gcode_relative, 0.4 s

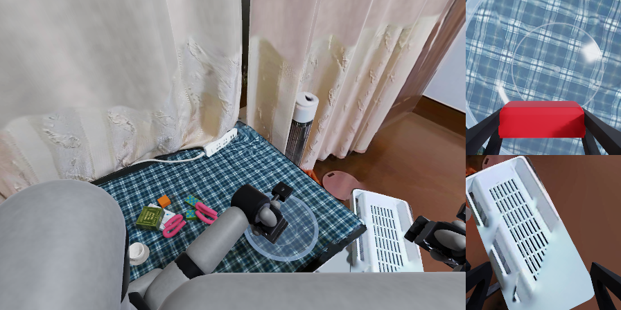R 315 -445 107, 43 -45 -79, -72 -69 0, 89. L 394 -33 62, 30 -26 -92, -68 -74 -1, 65. Base. Camera 65 60 681, 71 1 -71, 0 -100 -1

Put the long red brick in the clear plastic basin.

T2 G91 G1 X-4.1 Y-8.7 Z-17.4 A-0.7 B0.5 C0.1 S23.4
